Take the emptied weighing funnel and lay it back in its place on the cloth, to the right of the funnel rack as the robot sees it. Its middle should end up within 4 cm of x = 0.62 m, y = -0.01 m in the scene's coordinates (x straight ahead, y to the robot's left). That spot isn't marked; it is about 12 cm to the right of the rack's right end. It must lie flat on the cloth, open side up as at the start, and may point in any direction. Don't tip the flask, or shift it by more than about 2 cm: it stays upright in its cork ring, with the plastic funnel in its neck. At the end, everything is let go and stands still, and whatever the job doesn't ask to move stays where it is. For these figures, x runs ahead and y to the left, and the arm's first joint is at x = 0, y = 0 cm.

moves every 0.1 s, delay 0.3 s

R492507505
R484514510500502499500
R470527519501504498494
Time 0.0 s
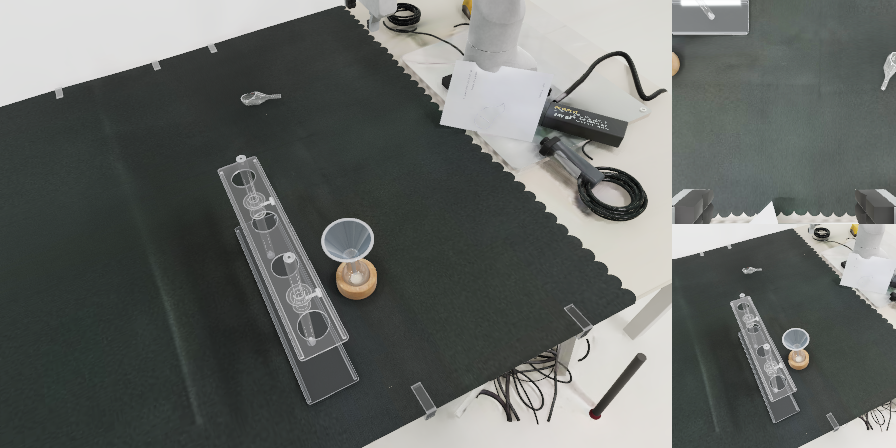C552 R505618458500600500458500591078e608530507

R463533523501504498494
R457536526501505498500
R456537527501506497500
R455538528501506496496
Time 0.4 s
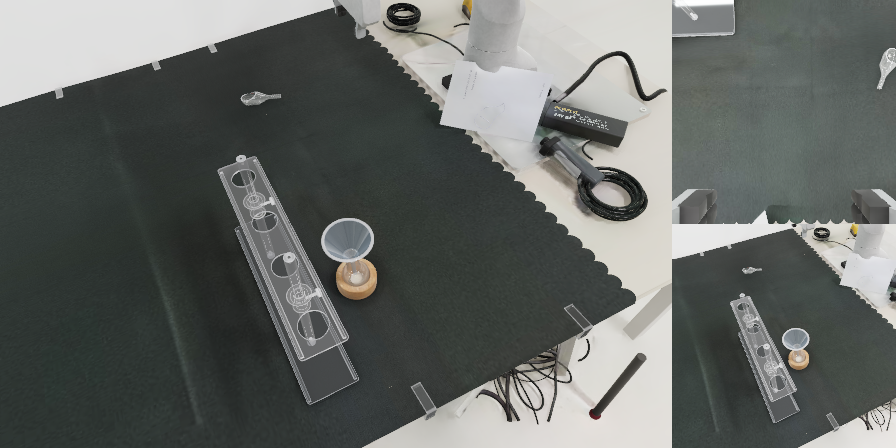C552 R496627465502600500463500593068e597528503

R455538527501506496500
R456537527501507497494
R456536526501507497500
R455537526501507496500
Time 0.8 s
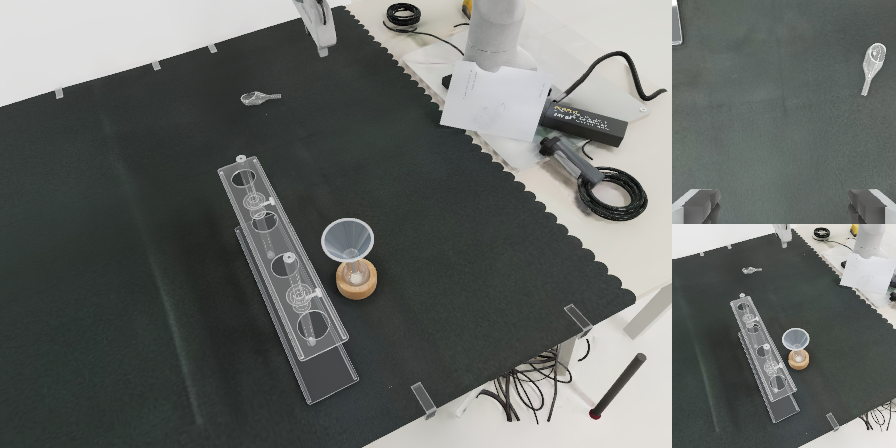C552 R478643476507600501472501596063e572526495

R454538527500507496500
R454538527500507496500
R456537527500507497500
R457538526501506497500
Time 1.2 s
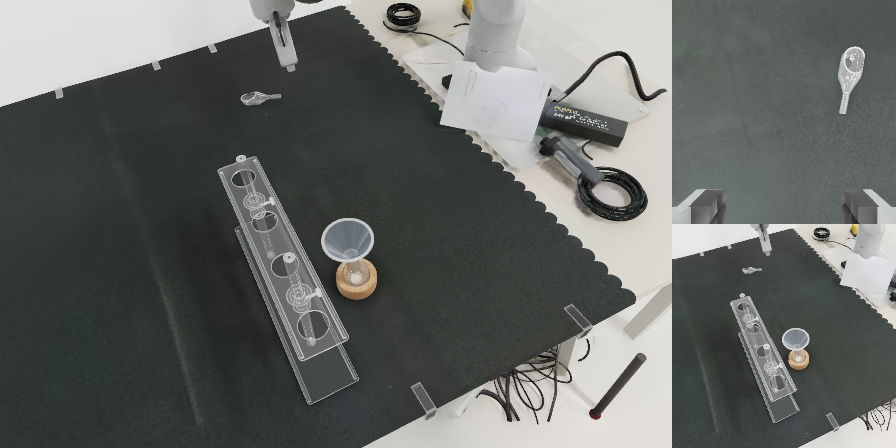C552 R460658487512599502483500598064e546533490

R457538525501505497500
R463535522500503498500
R469531520500502498500
R480523514
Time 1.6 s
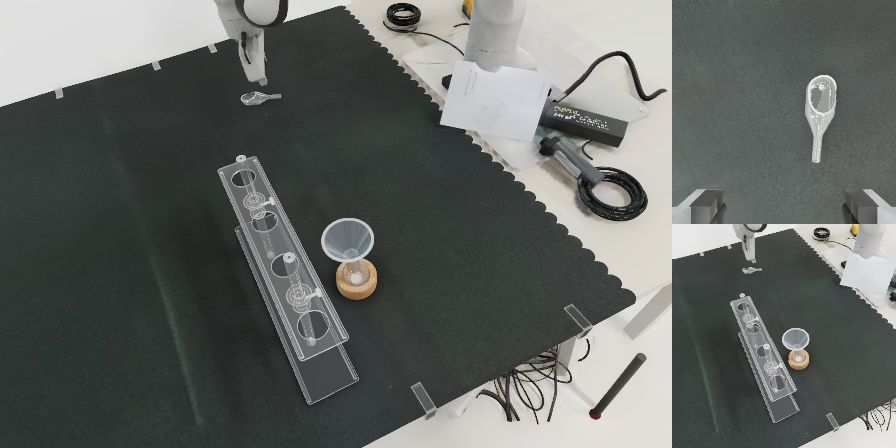C552 R443674498516599502492499600064e526546489

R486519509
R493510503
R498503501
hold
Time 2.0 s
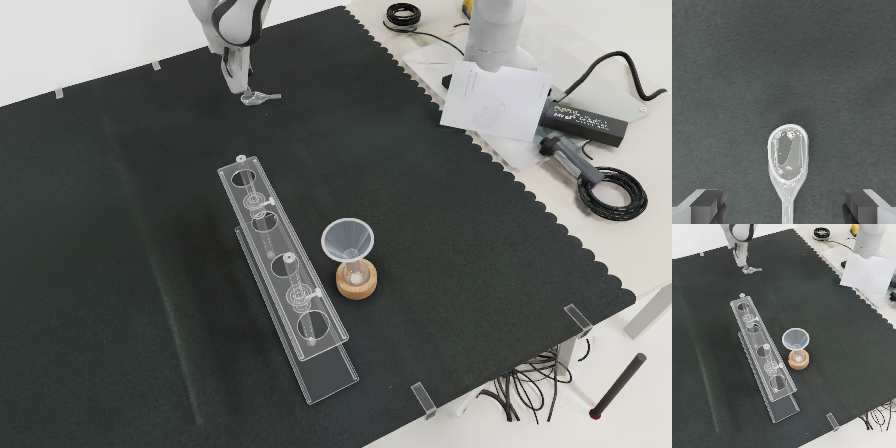C552 R434685505518598502494499600064e515557490

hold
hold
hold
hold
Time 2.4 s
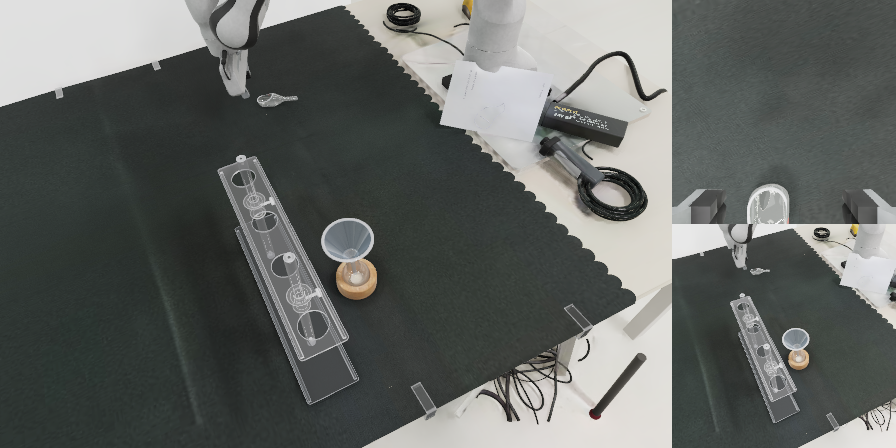C552 R433685505518598502494499600064e514558491

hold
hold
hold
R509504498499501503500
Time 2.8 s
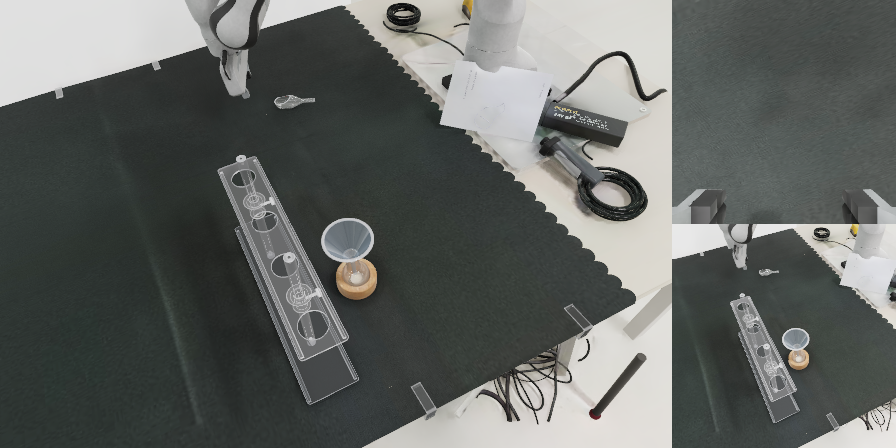C552 R433686505518598502494499600064e514558491

R518507495499501505500
R529512494500502507500
R531513493500503507500
R524515494500502504500
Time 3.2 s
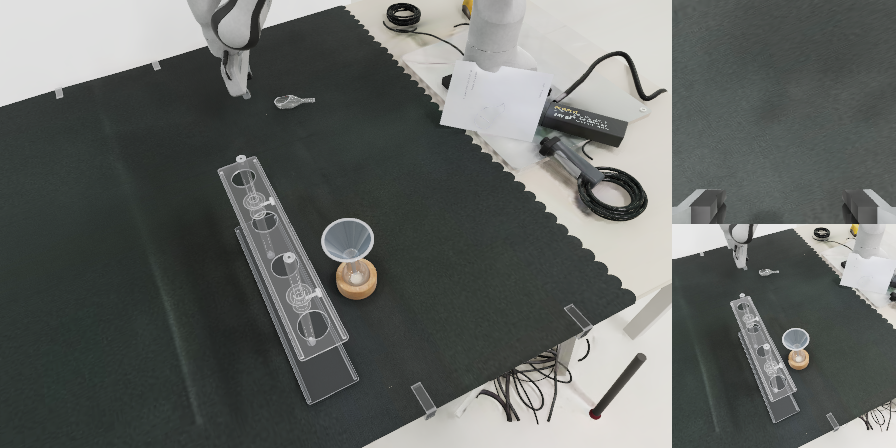C552 R436687504515599501495500600064e515557491

R518516496
R506513498
R502511500
R500506500
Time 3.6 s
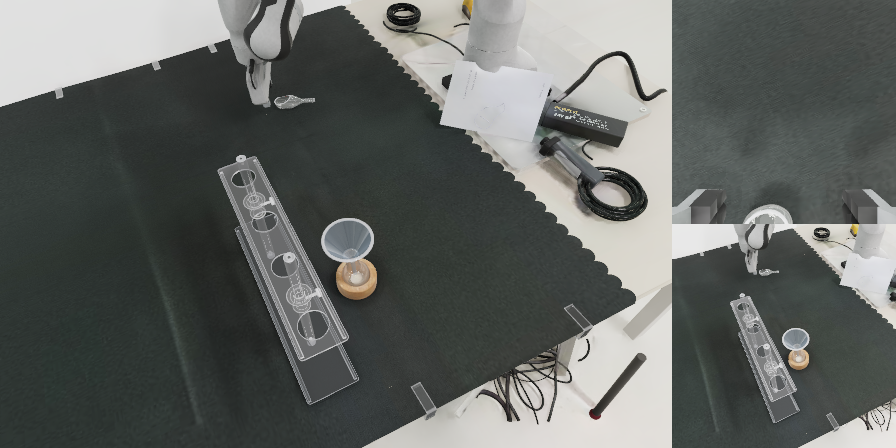C552 R447693502510600500497500600064e517554490

R499502501
hold
hold
hold
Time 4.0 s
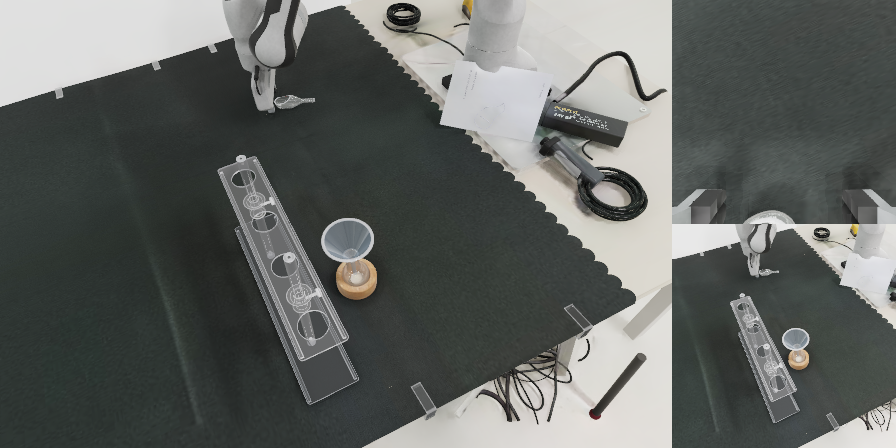C552 R448695502510600500497500600064e516555490

hold
R508501498
R515501496
R521500495
R520498495
R515498497
R511499498
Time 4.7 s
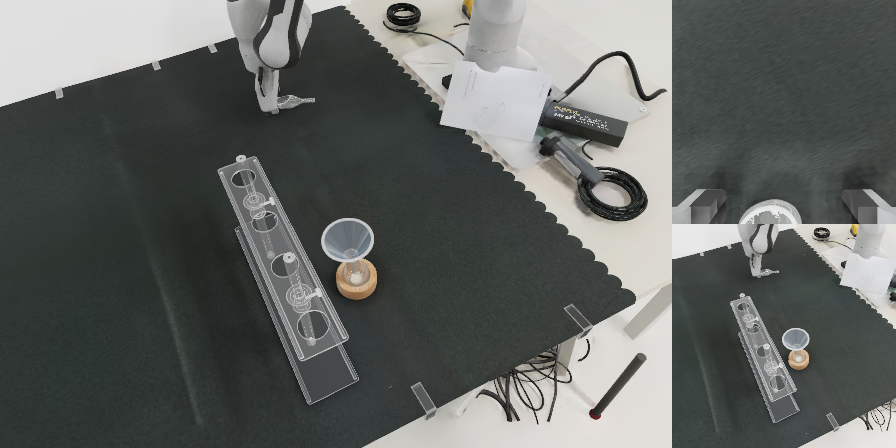C552 R452696501510600500497500600064e517554490

R505499499
R502498499
hold
hold
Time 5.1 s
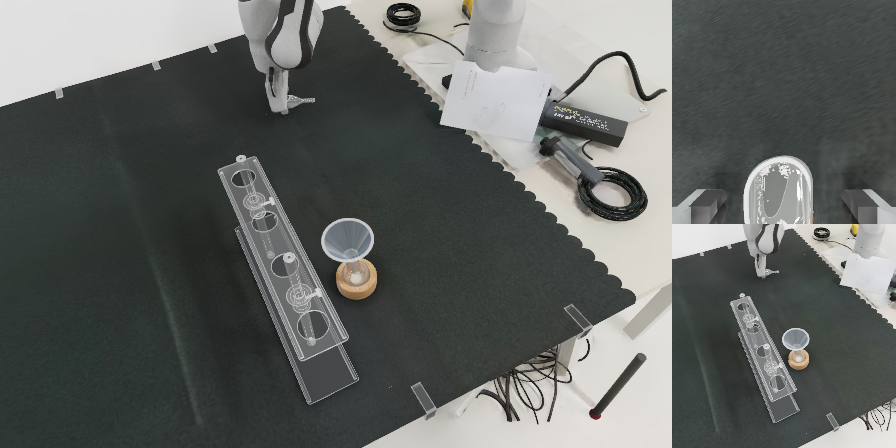C552 R457696500510600500497500600064e519552490

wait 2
R501499500501500500495
R501500500501500500495
R500500500500500500491
R500500500500500500491
R500500501500500500491
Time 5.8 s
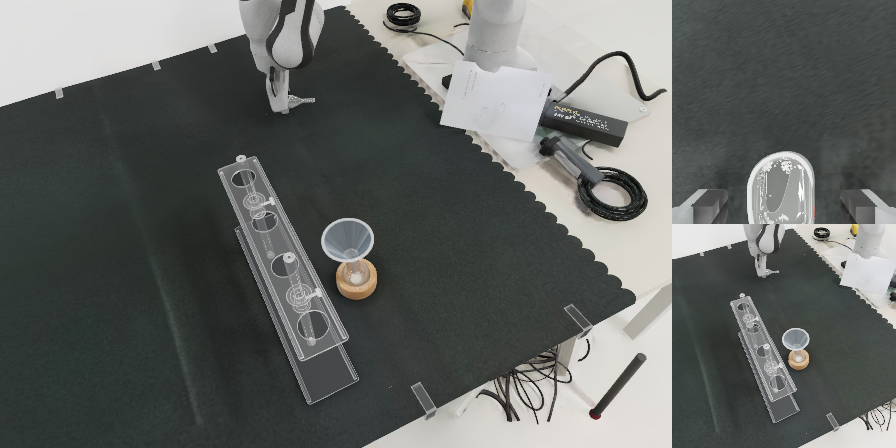C552 R457696500509600501497500600055e519552490

R500500500500500500491
R500500500500500500491
R500500500500500500491
R500500500500500500491
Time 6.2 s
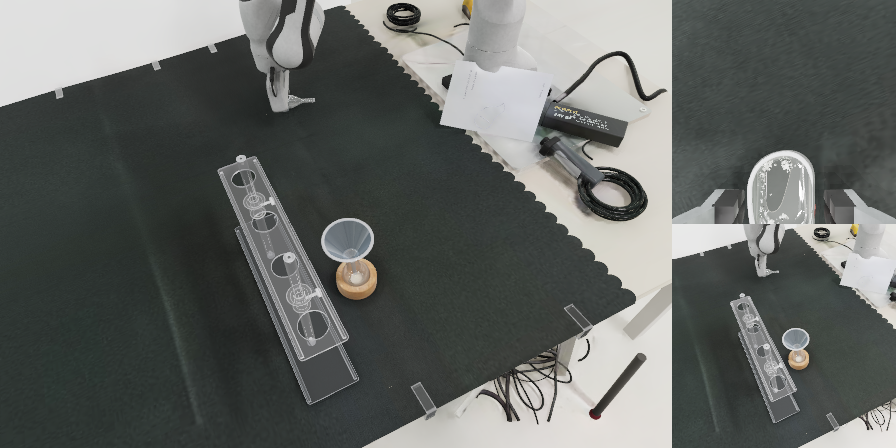C552 R457696500509600501497500600041e519552489

R500500500500500500495
R500500500500500500491
R500500500500500500495
R500500500500500500495
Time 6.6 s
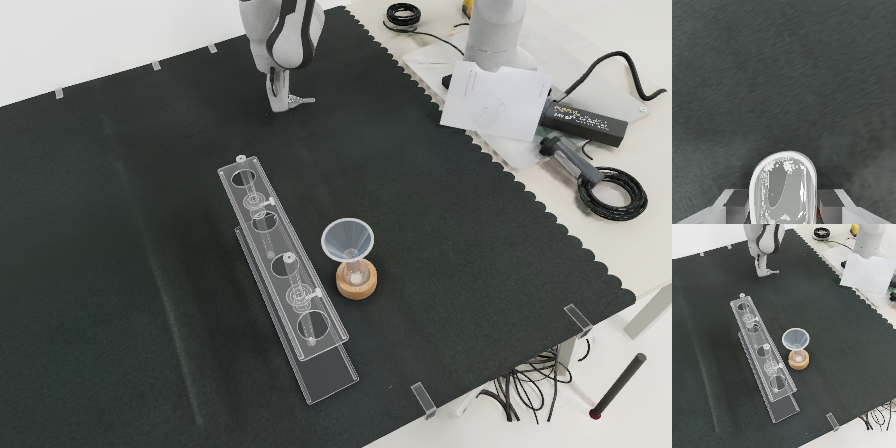C552 R457696500509600501497500600034e519552489

R499494500500500500495
R499488500500500500506
R499478500
R499473501
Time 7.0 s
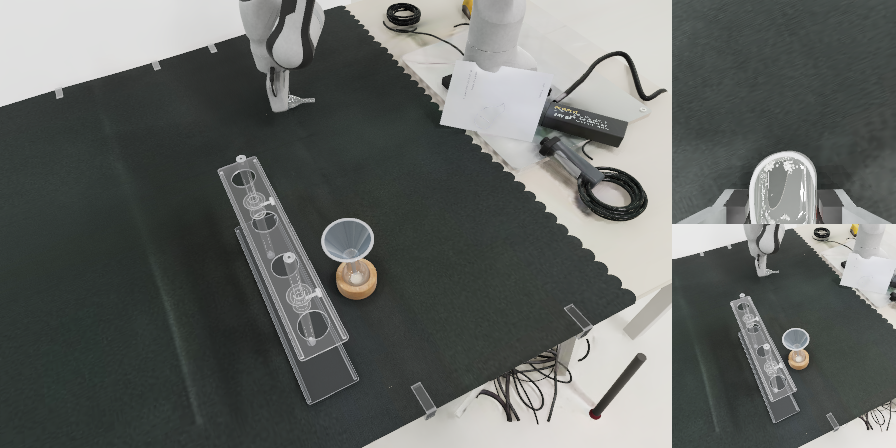C552 R457695500509600501497500600034e520551489

R499483501
R500495500
R501504501
R500503501
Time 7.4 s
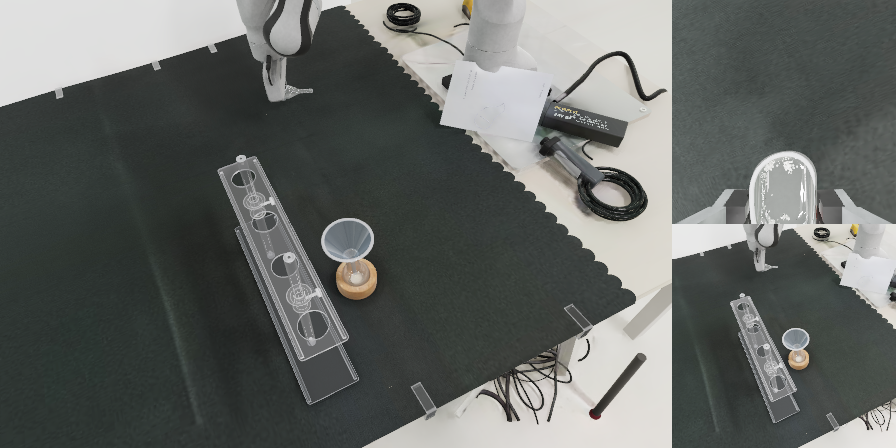C552 R456686500509600500497500600034e524547490

hold
hold
hold
R496496490500502500500
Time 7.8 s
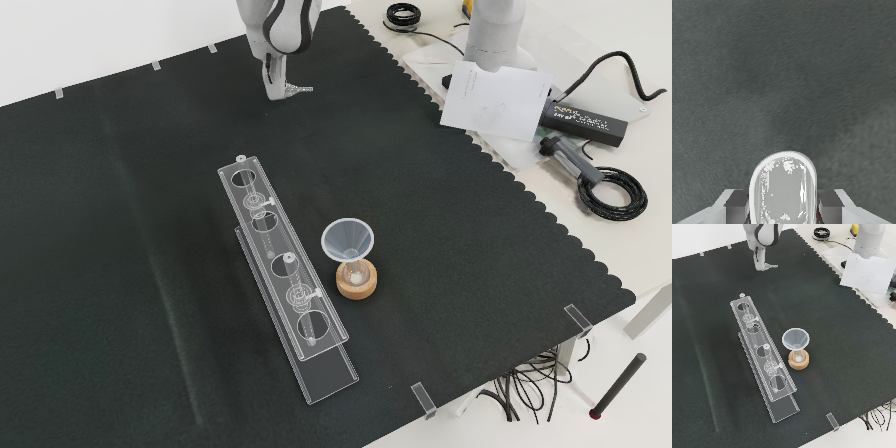C552 R456687500509600500497500600034e524547489

R492493481500505500500
R486489463500510500500
R484489454500515500500
R482491447500519500500
R481493446500521500500
R480496448500522499500
